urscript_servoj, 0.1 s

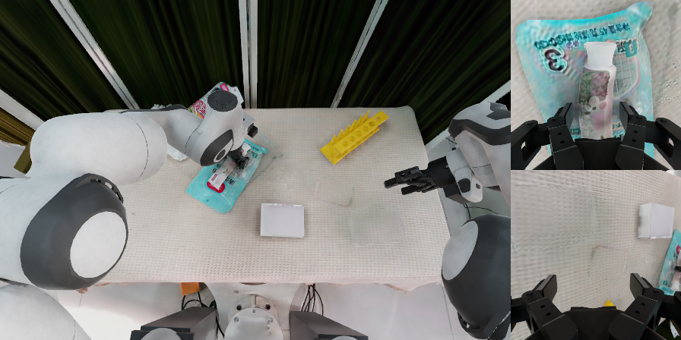R joints 1 22 -32 -120 41 108 78, 467 -396 130, -8 57 -82, 0 82 57, 85. L joints 13 35 -27 -116 27 144 -41, 576 95 42, 0 0 -100, -60 -80 0, 55. Camera 194 11 884, 38 0 -92, 4 -100 1
servoj([0.0213, 0.3923, -0.5577, -2.0873, 0.7117, 1.8822, 1.3701]) # right
rq_move(0) # right
servoj([0.2254, 0.6102, -0.4780, -2.0191, 0.4682, 2.5187, -0.7192]) # left
rq_move(91) # left

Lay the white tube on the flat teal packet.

servoj([0.2262, 0.6131, -0.4761, -2.0166, 0.4688, 2.5193, -0.7174]) # left
rq_move(83) # left
